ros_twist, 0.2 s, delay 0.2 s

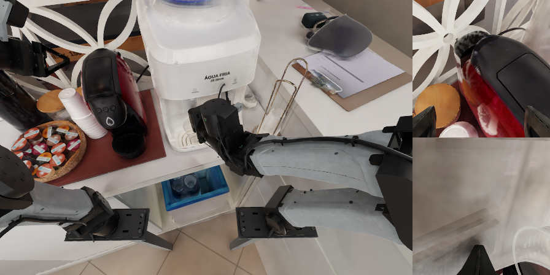R 280 -5 157, 84 44 -32, -27 -16 -95, 0. L 323 326 307, 76 -32 -56, -37 -93 2, 72. Camera -89 -38 571, 55 -1 -83, -1 -100 0

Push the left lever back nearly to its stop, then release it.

right_twist: {linear: {x: 0.000, y: 0.001, z: -0.004}, angular: {x: 0.00, y: 0.00, z: 0.00}}
right_gripper: {position: 0.000}
left_twist: {linear: {x: 0.106, y: 0.052, z: -0.064}, angular: {x: -0.01, y: -0.01, z: -0.20}}
left_gripper: {position: 0.072}
